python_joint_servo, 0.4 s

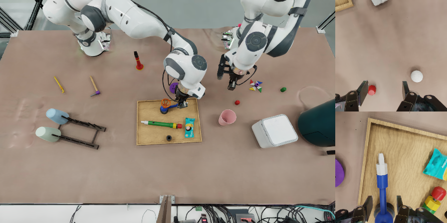R joints 59 59 -8 -52 -3 105 -49, 468 69 81, 8 -21 -97, 96 29 1, 41. L joints -28 -7 2 -146 5 131 76, 373 368 149, -9 13 -99, -96 26 12, 57. Camera 829 28 933, -34 -2 -94, 0 100 -2
right.servo_j([1.025, 1.029, -0.136, -0.913, -0.061, 1.830, -0.862])
right.gripper.move(0.041)
left.servo_j([-0.497, -0.128, 0.039, -2.546, 0.095, 2.295, 1.324])
left.gripper.move(0.057)

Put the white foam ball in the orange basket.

right.servo_j([1.032, 1.016, -0.138, -0.915, -0.066, 1.791, -0.862])
right.gripper.move(0.040)
left.servo_j([-0.472, -0.187, -0.033, -2.705, 0.237, 2.352, 0.948])
